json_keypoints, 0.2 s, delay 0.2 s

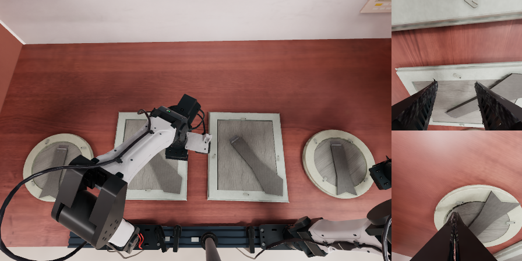R 178 -516 62, 6 -9 -99, -35 93 -10, 0. L 279 93 56, 6 -3 -100, -99 12 -6, 66. Camera 64 34 795, 34 1 -94, 0 -100 -2
{"right": {"points": [171.0, -505.7, 181.2, 181.0, -525.7, 62.9, 174.1, -507.0, 60.8]}, "left": {"points": [271.9, 97.1, 175.5, 236.6, 98.3, 53.1, 321.4, 87.9, 58.4]}}

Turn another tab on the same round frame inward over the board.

{"right": {"points": [166.5, -507.3, 176.8, 173.9, -524.9, 57.9, 167.4, -506.0, 56.4]}, "left": {"points": [272.0, 97.1, 175.5, 236.4, 98.4, 53.0, 321.7, 88.0, 58.5]}}
